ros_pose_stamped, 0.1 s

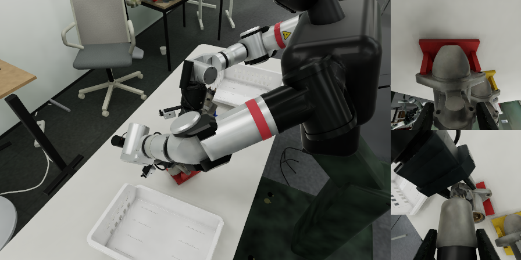R 358 139 210, -1 47 -88, 67 -65 -35, 49. L 387 208 129, -16 -55 -82, 92 -39 8, 53. Camera 41 691 913, 31 -61 -73, -89 -45 0
right_pose: {position: {x: 0.3578, y: 0.1394, z: 0.2103}, orientation: {x: -0.904, y: -0.352, z: -0.084, w: 0.227}}
right_gripper: {position: 0.0493}
left_pose: {position: {x: 0.3874, y: 0.2078, z: 0.1292}, orientation: {x: 0.802, y: 0.517, z: -0.226, w: 0.197}}
left_gripper: {position: 0.0525}

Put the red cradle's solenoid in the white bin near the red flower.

right_pose: {position: {x: 0.3828, y: 0.1191, z: 0.2502}, orientation: {x: -0.908, y: -0.301, z: -0.103, w: 0.273}}
right_gripper: {position: 0.0064}
left_pose: {position: {x: 0.3874, y: 0.2078, z: 0.1292}, orientation: {x: 0.802, y: 0.518, z: -0.225, w: 0.196}}
left_gripper: {position: 0.0112}
